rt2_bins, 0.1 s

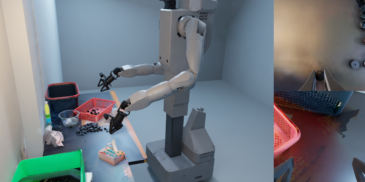R 598 -295 139, 77 -8 -63, 2 -99 15, 89. L 678 302 26, 52 -5 -85, -7 -100 1, 13. Base. Camera 1084 1792 884, -35 -87 -34, -93 37 0

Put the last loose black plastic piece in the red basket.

0 128 128 128 128 128 128 2 129 127 137 129 127 129 255 128 128 128
